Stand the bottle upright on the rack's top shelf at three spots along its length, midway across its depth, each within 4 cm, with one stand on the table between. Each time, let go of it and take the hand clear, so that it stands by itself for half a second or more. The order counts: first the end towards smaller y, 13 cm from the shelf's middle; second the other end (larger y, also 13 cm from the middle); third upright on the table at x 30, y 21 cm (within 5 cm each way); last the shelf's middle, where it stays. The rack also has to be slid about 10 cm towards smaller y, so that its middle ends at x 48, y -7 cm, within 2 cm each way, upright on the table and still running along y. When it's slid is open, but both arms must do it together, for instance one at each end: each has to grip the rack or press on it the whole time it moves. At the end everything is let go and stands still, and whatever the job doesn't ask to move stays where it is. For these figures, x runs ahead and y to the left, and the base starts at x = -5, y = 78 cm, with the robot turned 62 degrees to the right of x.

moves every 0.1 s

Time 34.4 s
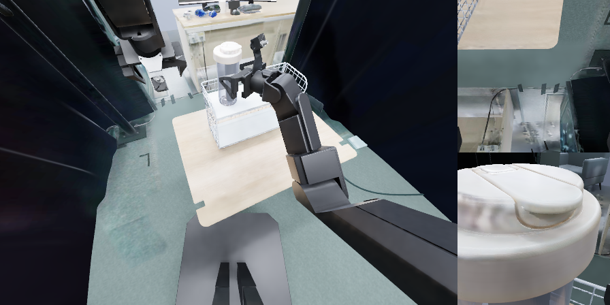C560 R499559363426511566567500574099e571594275 L450555348484591539407499463099e406481293

R481501510499498500460
R487500504499498500460
R491499502500498500467
R492498502500499501485
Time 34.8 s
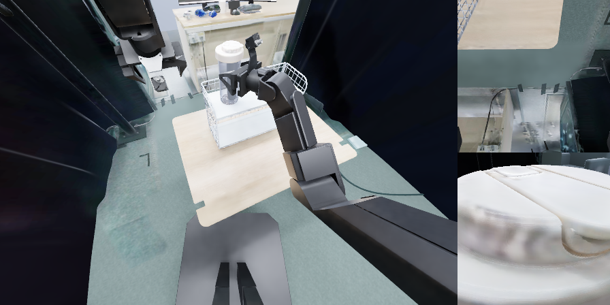C560 R497559365425511566566500575067e570593277 L450555348484591539407499463099e406481293

R492499502499499500486
R492499501499499500486
R495487499
R500476496
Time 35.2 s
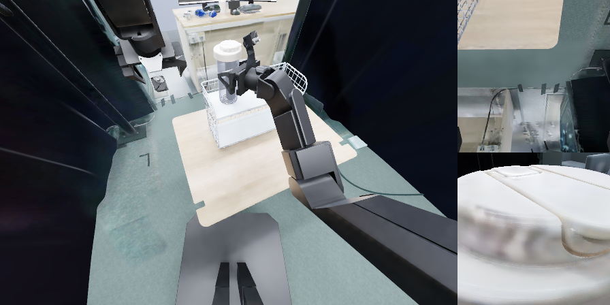C560 R496559365425514565566501575067e569592279 L450555348484591539407499463099e406481293

R503466494
R504457492504499502490
R503463494505499503490
R503475497505500503490
